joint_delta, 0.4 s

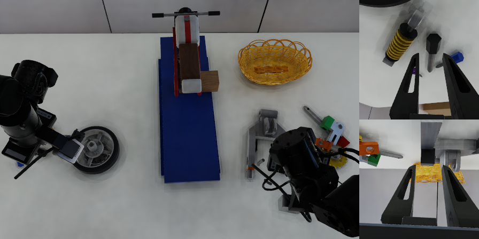R joints 36 94 -33 -8 -28 -146, 295 -212 54, 71 -8 -70, 12 99 1, 31. L joints -10 107 -71 51 12 101, 289 318 45, 9 19 -98, -94 35 -1, 29. Camera 37 12 684, 45 1 -89, 2 -100 0

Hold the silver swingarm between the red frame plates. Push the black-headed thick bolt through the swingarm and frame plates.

R481534516449510482499 L511510536462490510501
